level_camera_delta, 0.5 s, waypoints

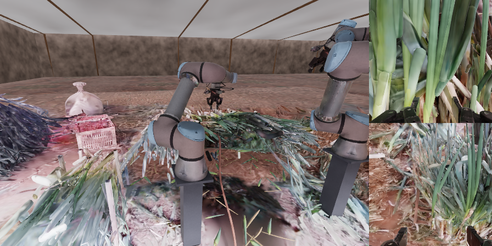R 887 64 1289, -10 87 48, -97 2 -24, 88. L 255 380 1529, -2 100 -1, -96 -2 -27, 53. Camera 628, 0 32 95, 100 0 0

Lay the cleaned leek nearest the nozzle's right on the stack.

L505584493502510493490
